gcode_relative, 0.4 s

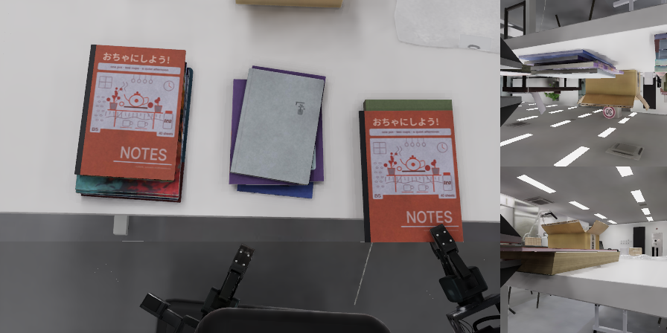R 292 -305 23, 88 48 0, 1 -1 -100, 17. L 221 48 56, 94 -34 0, 0 0 100, 28. Camera 138 31 1152, 22 2 -98, 9 -100 0

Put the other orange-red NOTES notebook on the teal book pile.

T1 G91 G1 X-1.3 Y1.3 Z3.3 A0.3 B-0.2 C0.0 S0.0
T2 G91 G1 X0.0 Y0.0 Z0.0 A0.0 B0.0 C0.0 S28.4
